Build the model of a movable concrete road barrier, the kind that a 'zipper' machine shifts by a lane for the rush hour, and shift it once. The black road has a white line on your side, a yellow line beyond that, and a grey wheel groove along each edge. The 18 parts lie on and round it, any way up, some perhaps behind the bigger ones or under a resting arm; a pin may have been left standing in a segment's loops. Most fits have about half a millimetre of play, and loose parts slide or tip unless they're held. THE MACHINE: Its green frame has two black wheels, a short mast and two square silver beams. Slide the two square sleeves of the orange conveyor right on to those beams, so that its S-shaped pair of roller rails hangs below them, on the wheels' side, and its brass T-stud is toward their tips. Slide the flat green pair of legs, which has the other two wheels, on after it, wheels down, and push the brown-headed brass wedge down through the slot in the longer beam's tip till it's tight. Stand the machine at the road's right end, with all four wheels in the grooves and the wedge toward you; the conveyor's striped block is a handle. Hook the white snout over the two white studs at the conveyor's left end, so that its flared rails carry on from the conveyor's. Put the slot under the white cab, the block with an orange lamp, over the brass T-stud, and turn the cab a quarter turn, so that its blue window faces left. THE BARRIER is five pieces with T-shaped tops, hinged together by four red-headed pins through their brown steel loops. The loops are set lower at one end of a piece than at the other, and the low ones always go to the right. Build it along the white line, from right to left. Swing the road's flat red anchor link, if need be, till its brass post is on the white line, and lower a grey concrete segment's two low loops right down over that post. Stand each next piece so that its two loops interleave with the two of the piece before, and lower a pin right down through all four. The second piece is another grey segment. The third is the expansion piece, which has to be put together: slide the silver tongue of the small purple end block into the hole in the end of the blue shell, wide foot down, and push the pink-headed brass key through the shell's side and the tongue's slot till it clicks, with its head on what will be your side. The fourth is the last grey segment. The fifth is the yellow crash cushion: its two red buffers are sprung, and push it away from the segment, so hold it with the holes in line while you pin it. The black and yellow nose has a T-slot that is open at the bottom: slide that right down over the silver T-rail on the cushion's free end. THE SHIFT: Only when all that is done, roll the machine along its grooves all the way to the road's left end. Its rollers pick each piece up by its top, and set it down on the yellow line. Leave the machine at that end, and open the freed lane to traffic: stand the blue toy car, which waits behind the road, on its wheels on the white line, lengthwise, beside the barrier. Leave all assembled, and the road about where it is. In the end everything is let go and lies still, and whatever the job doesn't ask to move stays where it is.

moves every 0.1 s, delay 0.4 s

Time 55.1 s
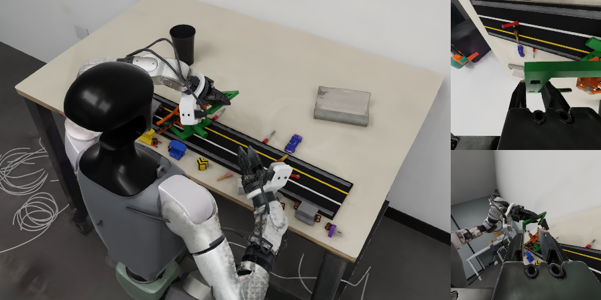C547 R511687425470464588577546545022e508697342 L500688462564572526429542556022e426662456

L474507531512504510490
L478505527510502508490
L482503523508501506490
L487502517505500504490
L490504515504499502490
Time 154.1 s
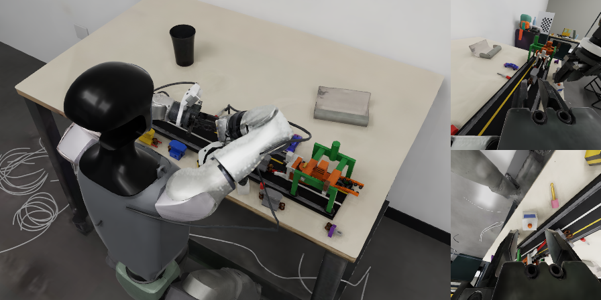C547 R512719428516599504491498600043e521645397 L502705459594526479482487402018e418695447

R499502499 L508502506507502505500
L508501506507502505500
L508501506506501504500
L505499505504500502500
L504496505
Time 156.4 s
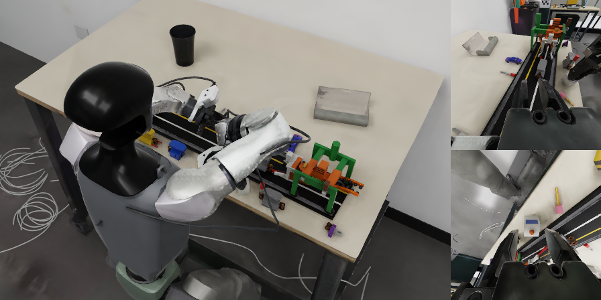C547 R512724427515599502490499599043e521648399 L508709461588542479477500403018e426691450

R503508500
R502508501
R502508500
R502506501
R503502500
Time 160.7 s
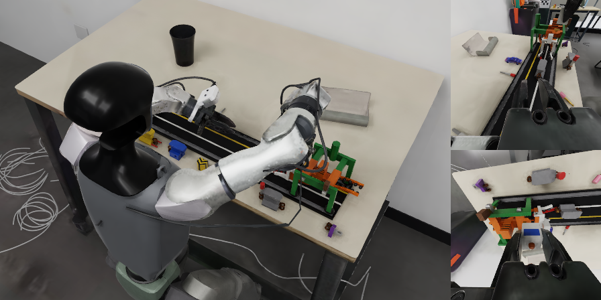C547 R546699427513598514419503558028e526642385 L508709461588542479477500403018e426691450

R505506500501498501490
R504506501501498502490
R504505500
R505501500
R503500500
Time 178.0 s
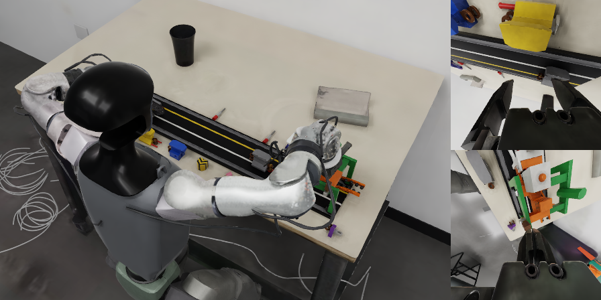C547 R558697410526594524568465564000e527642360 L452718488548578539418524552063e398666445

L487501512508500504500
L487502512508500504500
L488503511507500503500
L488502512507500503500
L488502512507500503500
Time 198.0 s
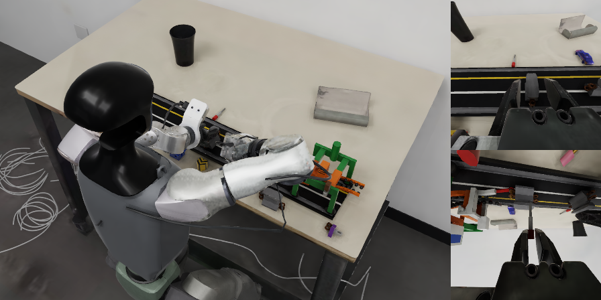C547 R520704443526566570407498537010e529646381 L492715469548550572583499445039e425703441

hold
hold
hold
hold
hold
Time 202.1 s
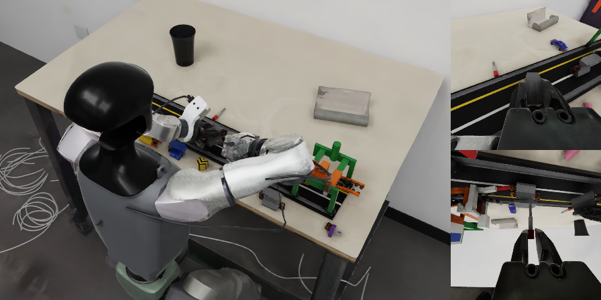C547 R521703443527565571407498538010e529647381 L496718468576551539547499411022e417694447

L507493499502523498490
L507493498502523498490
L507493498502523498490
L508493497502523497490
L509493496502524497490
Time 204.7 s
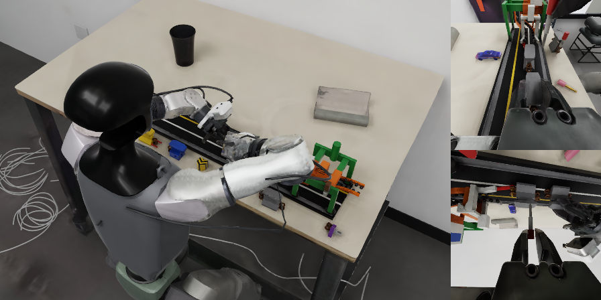C547 R521703443527565571407498538010e529647381 L511721455573550453446498416022e441687450

L501498500
L501498500
hold
hold
hold
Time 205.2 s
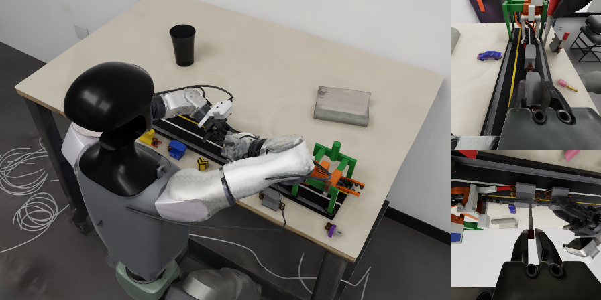C547 R521703443527565571407498538010e529647381 L511720456573550453446499416022e441687450

L503501500499498500490
L506503499498497500490
L508503497498497500490
L508502495
L505501497
L506500496
L507500495
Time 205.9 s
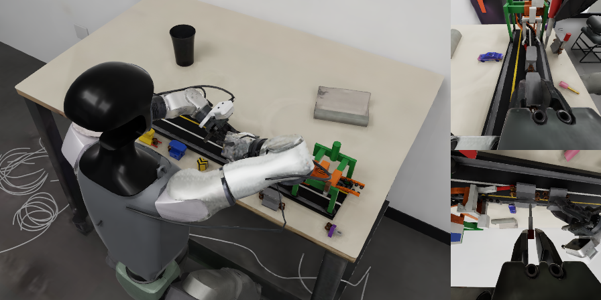C547 R521703443527565571407498538010e529647381 L513721455574549454448499415022e442687450

L506500496
L504501497
L504501497
L503501497
L501501498
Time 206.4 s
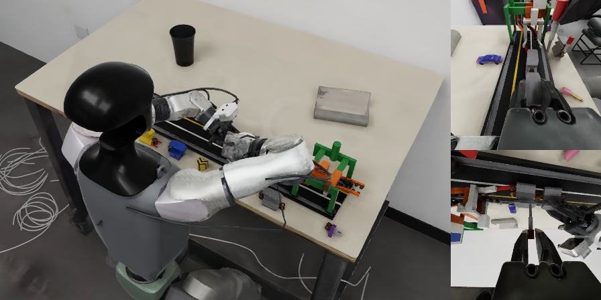C547 R521703443527565571407498538010e529647381 L515721454574549454448498414022e443688449

hold
hold
hold
hold
hold
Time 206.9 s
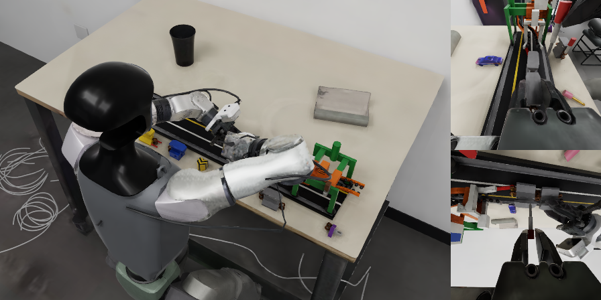C547 R521703443527565571407498538010e529647381 L516721453575549455449498414022e444688449

hold
hold
hold
hold
L500500500501501499490
hold
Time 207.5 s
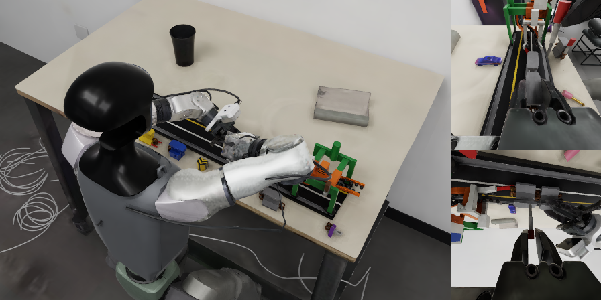C547 R521703443527565571407498538010e529647381 L516721453574549454449498414022e444688449

hold
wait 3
L499501499
L499501499500500501490
hold
hold
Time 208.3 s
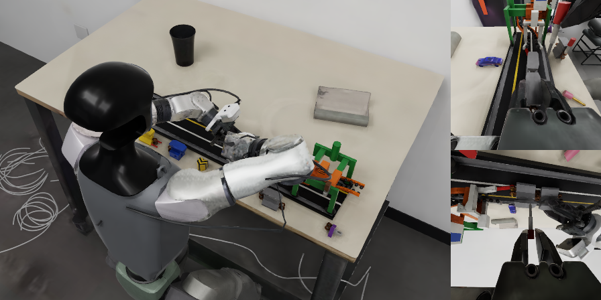C547 R521703443527565571407498538010e529647381 L516720453575548454448499414022e444688449

hold
hold
R496502506
R491505513501501499491
R491505518
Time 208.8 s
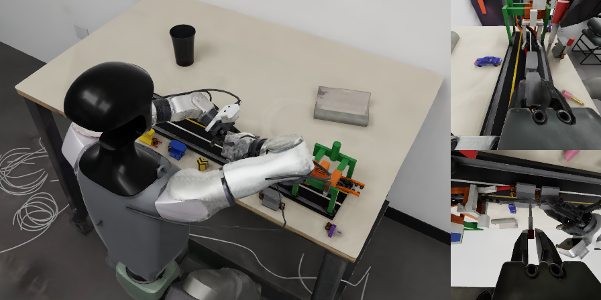C547 R521703443527565571407498538010e529647382 L516721453574549454448499415022e444688449

R496502518
R501499512
R504500510
R505501509
R505502507
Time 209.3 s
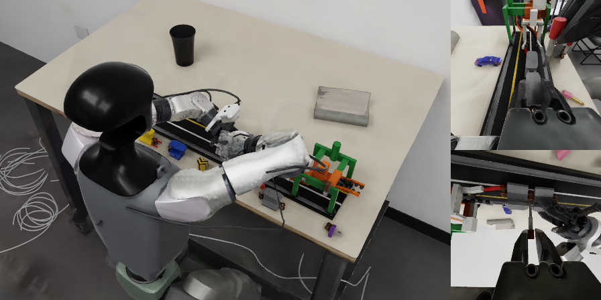C547 R517705448528565571407499537010e528648387 L516721453574549454448499415022e444688449

R503504504
R501506501
R500508501
R501507501
R501506501
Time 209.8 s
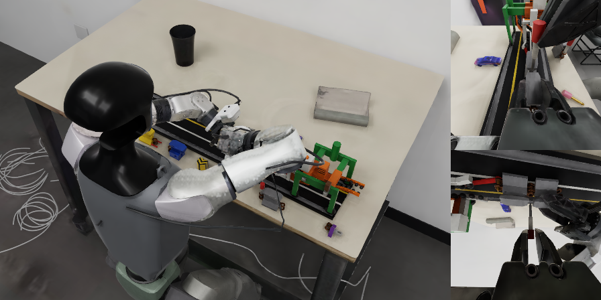C547 R519706452529564571408499539010e527650390 L516721453574549454448499415022e444688449

R501502501
hold
hold
hold
R501502501
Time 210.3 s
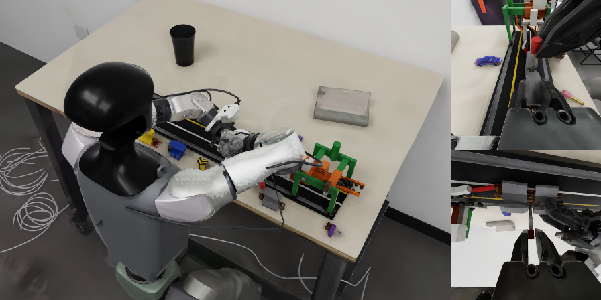C547 R519709452529565570408499539010e527652391 L516721453574549454448499415022e444688449

R500505501499499499491
R500507501
R500508500
R500506499
R500503500
hold
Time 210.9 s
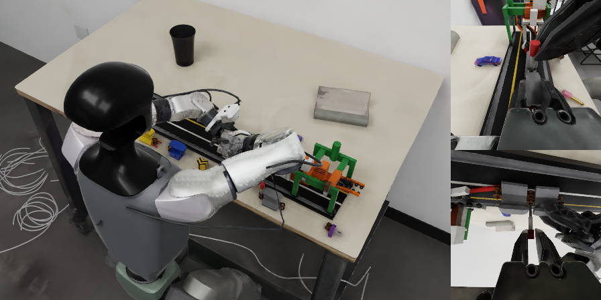C547 R519710452529565570408499539010e527652391 L516721453574549454448499415022e444688449

hold
R500503500
R500506500
R500508500
R501508500
R501505500
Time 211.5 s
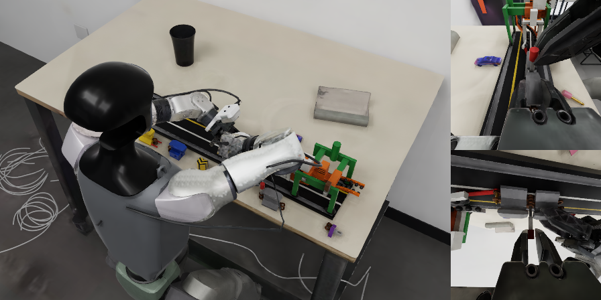C547 R519712452529565570408500538010e527654392 L516721453574549454448499415022e444688449

R501505500
R500506500
R500505500
R500502500
hold
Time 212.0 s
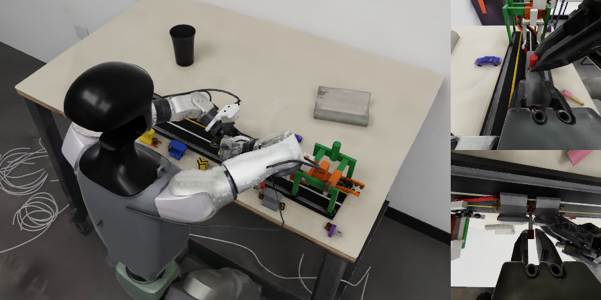C547 R519715452529565570408500538010e527656393 L516721453574549454448499415022e444688449

hold
hold
L500500500500501500514
L500500500500501500512
L500500500500500500510
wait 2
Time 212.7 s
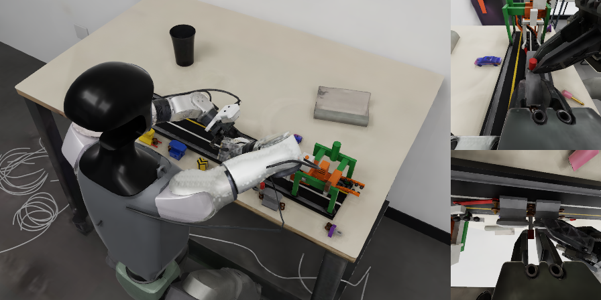C547 R519716452529565570408500538010e527657393 L516721453574549454448499415023e444688449

hold
L493488505501500502500
L485476508501500503500
L487478506
L487486498503501508505
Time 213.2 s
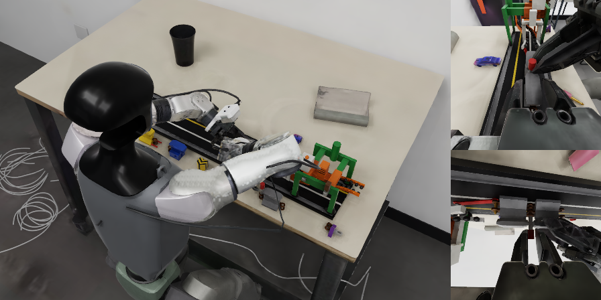C547 R519716452529565570408500538010e527657393 L516721453574549454448498415033e443687450

L484492498507501514505
R500501500500500500514 L476495501511501519500
R500500500500500500512 L473499500511501521500
R501500500501500500509 L469502502512501521500
L467503504513500521500
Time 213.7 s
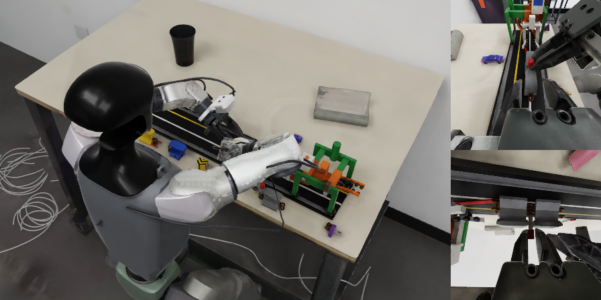C547 R519716452529565570407500538010e527657393 L509714456569559458448499414037e438682453

R497491490499500502500 L463504505513500521500
R492483480497501503500 L460504506513500521500
R491486480492504508506 L457505507513500521500
R491496487488507512506 L456505507513500521500
R495501495490507510500 L469504505509500514500
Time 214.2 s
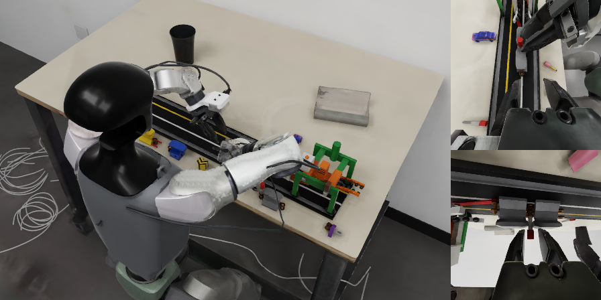C547 R519716451528565571407499538021e527656393 L497713457546583470447499415037e432671456

R496502497490508510500 L468504506508500513500
R497502498490509510500 L465504507509500514500
R496501498491508509500 L465502508509500513500
R495502498491508509500 L464503509509501513500e486496498
R494502498491509509500 L462503511509501512500e483497497
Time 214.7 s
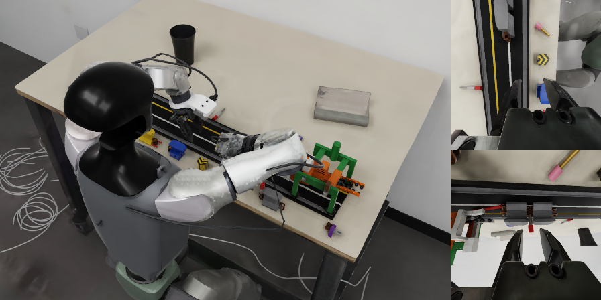C547 R517713446526576560411494546026e528651390 L480715459523596483446498416037e427664456

R494502498491510509500 L459502513511501513500
R491503496490513510500 L473502509507501509500
R488504495489515511500 L488501505504500504500
R484507494488517511500 L498500503
R482510493487518511500 L500499503
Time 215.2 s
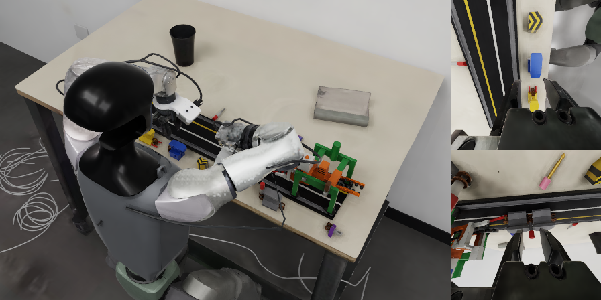C547 R515715444522586545419490558026e526650392 L464716463503600496445499416037e422661456

R483512493488518510500 L500499504
R485510495490516508500 L500499504
R488508497493514506500 L500500503
R491504498495510505500
R493503499496508504500
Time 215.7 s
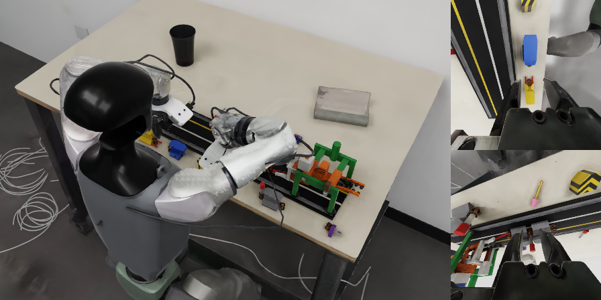C547 R509719441517595524435492576026e524652397 L461716463499600499444499417037e419660455

R493504499496508504500
R491505499496508504500e498510504
R492504499496509505500
R492503500497509505500
R494501501498506503500
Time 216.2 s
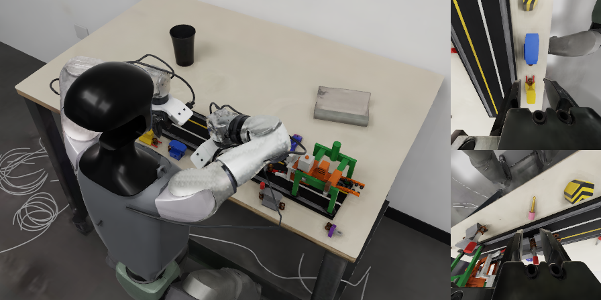C547 R506722440515598514447496585026e522655401 L461716464500600500444500417037e419660455

R495500500499504502500
R497499500
R497499500
R497499500
R497499500
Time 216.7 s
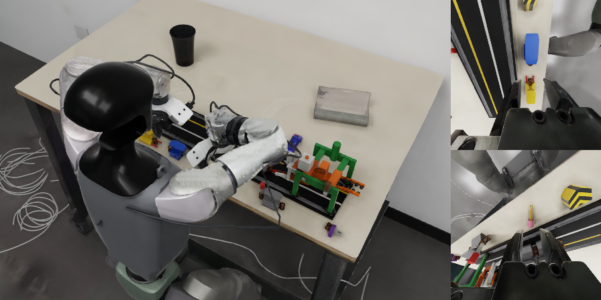C547 R504724439513599508456499590026e521658402 L461716464500600500444500417037e419660455

R497499500
R498499500
hold
hold
hold
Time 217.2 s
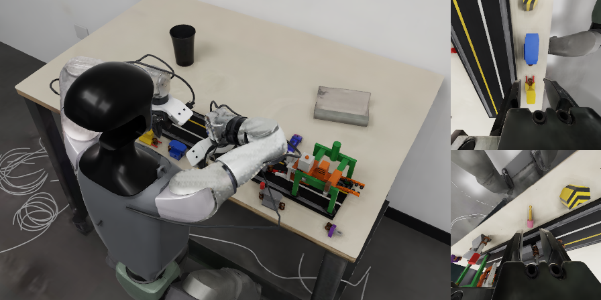C547 R504724439512599508457498590026e521658402 L461716464500600500445500417037e419660455

R500505500
R500510500500499500500
R501512500
R503511501
R503509501
R503509501
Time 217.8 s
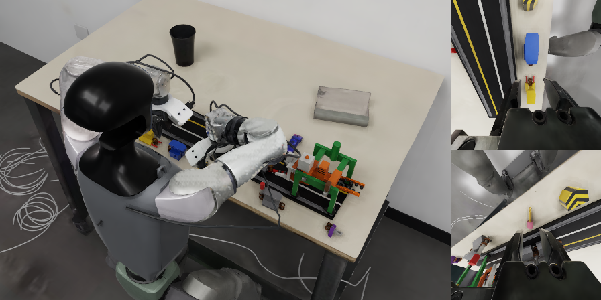C547 R503725439511599507457498590026e521659402 L461716464500600500445500417037e419660455

R503509501
R503508501
R503505501
R503503501
R503502501
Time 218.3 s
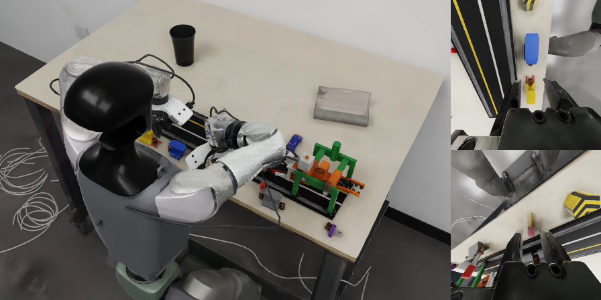C547 R503729439510599507457499590026e521661403 L461716464500600500445500417037e419660455

R503502501
R502501501500499499474
R502501501500499499474
R502501500500499500487
R502501500500500500490
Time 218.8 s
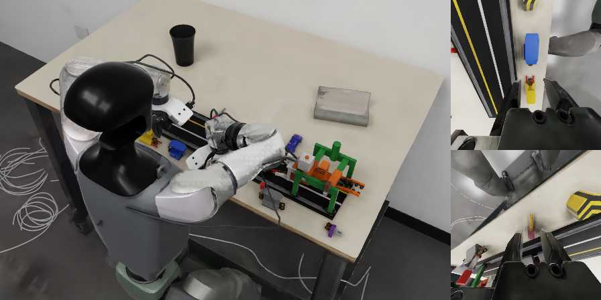C547 R503730439511599507457498590026e520662403 L461716464500600500445500417037e419660455

R501501500500500500490
R502501500500501500490
hold
hold
hold
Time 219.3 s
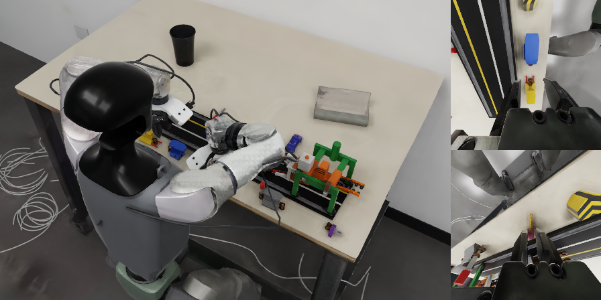C547 R503730439510599507456498590011e521662403 L461716464500600500445500417037e420660455

hold
R501494499500498499490 L512503492
R500488499500496499490 L522505486
R499484499500495498490 L526506483
R497484501501495499490 L521505486
R497487502502496500490 L514504490
R497491503503490498490 L507502495
R496493503504483496490 L501500498
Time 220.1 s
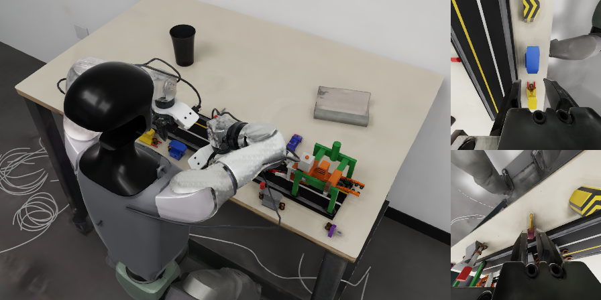C547 R504729439512599507455499589011e521661403 L467717460500600501443500418037e424662456

R497495502505477495490
R497497501505476495490 L500500498
R497497501504476495490 L501500498
R497496502504475496490 L501500498
R498496502503475496490
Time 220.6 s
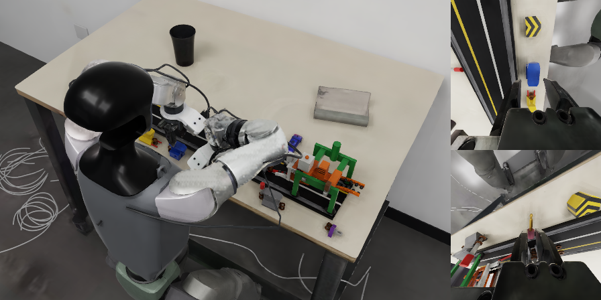C547 R504726438514598512441499580011e522658402 L470718458500600501445500417037e429663457

R498497502503475497490
R496497501502475497490
R497497501502475498490
R497496502501475498490
R498497502500475498490
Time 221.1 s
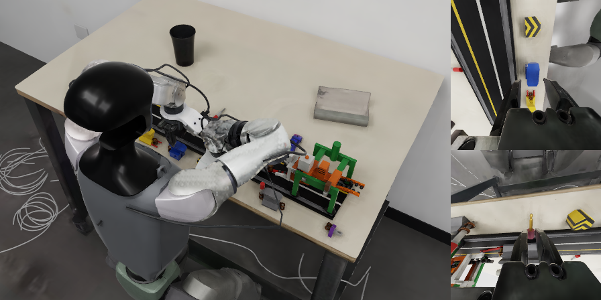C547 R503726439513597522416499555011e522656401 L470718458499600500445500417037e430663457

R499497502500476498490e500497499
R499497502499476498490e500498499
R498496503498476499490
R497496503497476499490
R497497503497476499490
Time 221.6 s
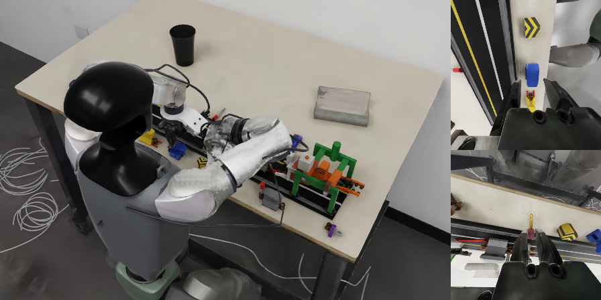C547 R502726439506596526402501522011e522653400 L470718458499600500445500417037e430663457

R499497502496476499490
R500498501495476498490
R501498501494476498490
R502500501494477498490
R503501501494477498490
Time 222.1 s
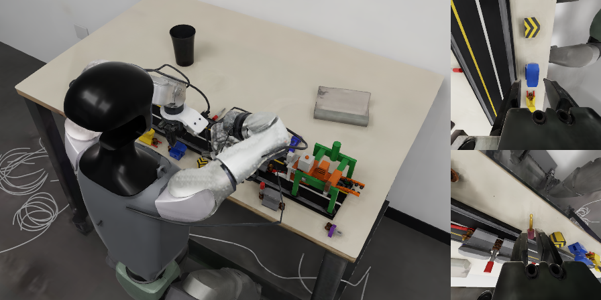C547 R501726439497597522401500487011e521653402 L470718458499600500445500417037e430663457

R503503501497485498490
R503504502499492498490
R502505503
R501506502
R501506503
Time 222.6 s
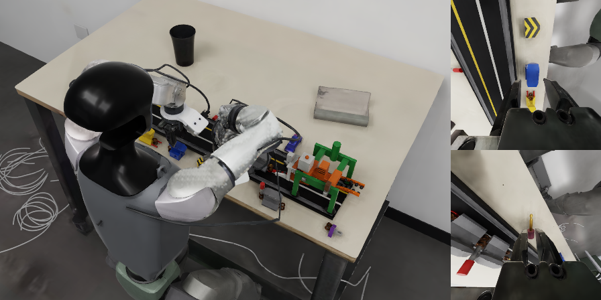C547 R500728439492599511410498456011e518652405 L470718458500600500445500417037e430663457

R500503503
R500500503
hold
hold
hold
